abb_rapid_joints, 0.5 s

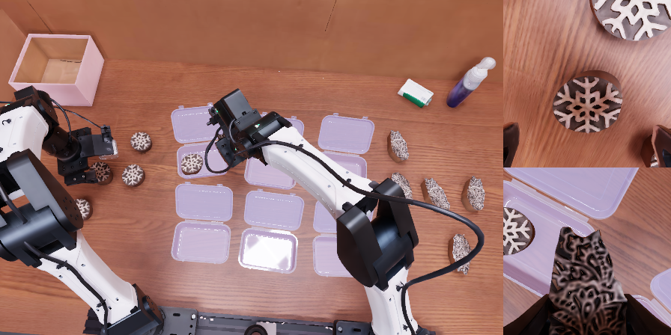R joints 42 127 106 -42 0 0, 406 108 110, 34 30 -89, 66 -75 0, 43. L joints 34 121 93 -60 5 103, 347 465 74, 8 -5 -100, -94 -35 -6, 86. Camera 44 42 803, 41 2 -91, 8 -100 1
T_ROB_R: MoveAbsJ [41.7,127.3,106.4,-41.6,0.2,0.0], vmax, fine, tool0;
T_ROB_R: g_MoveTo 42.8;
T_ROB_L: MoveAbsJ [33.7,120.6,92.9,-60.3,4.9,103.5], vmax, fine, tool0;
T_ROB_L: g_MoveTo 85.8;

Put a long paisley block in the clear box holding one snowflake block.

T_ROB_R: MoveAbsJ [44.7,134.4,117.5,-42.6,-1.3,-2.1], vmax, fine, tool0;
T_ROB_R: g_MoveTo 0.0;
T_ROB_L: MoveAbsJ [33.7,120.7,92.9,-60.2,4.9,103.1], vmax, fine, tool0;
T_ROB_L: g_MoveTo 86.4;
